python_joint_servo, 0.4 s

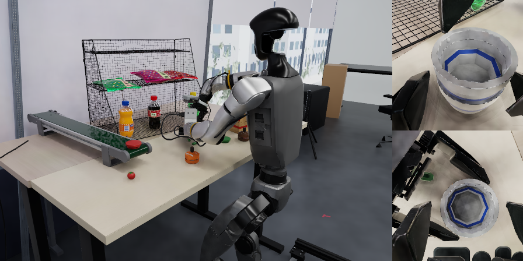R joints -83 -36 82 45 49 26 54, 389 -67 58, 18 48 -86, 93 -36 -1, 70. L joints -44 11 -36 36 -26 8 -18, 389 -62 24, 60 -72 -34, -77 -64 0, 69. Camera -401 902 443, 59 -75 -32, -78 -62 1
right.servo_j([-1.457, -0.635, 1.426, 0.794, 0.863, 0.447, 0.934])
right.gripper.move(0.070)
left.servo_j([-0.760, 0.190, -0.631, 0.632, -0.445, 0.138, -0.315])
left.gripper.move(0.069)

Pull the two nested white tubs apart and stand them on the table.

right.servo_j([-1.456, -0.635, 1.427, 0.794, 0.863, 0.447, 0.934])
right.gripper.move(0.015)
left.gripper.move(0.015)
